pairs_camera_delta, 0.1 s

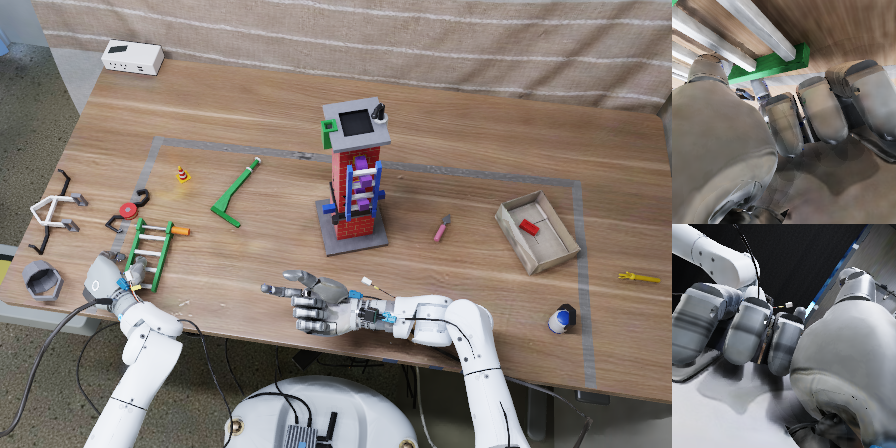R -101 106 973, -73 -28 -63, 68 -43 -59, 49, tips -54 -133 235, -51 -193 236, -20 -143 134, 1 -143 131, 21 -149 124. L -449 76 1216, 6 -9 99, -99 -12 5, 26, tips -64 148 218, -64 181 219, -32 149 122, -11 151 120, 9 156 112. Camera 1116, 0 -48 -88

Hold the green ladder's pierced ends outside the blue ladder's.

R: position x=+0 y=+0 z=+0 rotation rx=+0.1 ry=+0.1 rz=+0.0 grip=+3 thumb thumb_x=+0 thumb_y=+0 thumb_z=+0 index index_x=+0 index_y=+1 index_z=+0 middle middle_x=+0 middle_y=+0 middle_z=+0 | L: position x=+1 y=-1 z=+2 rotation rx=+0.5 ry=+0.1 rz=+0.0 grip=-26 thumb thumb_x=+5 thumb_y=+9 thumb_z=-4 index index_x=+4 index_y=-10 index_z=-3
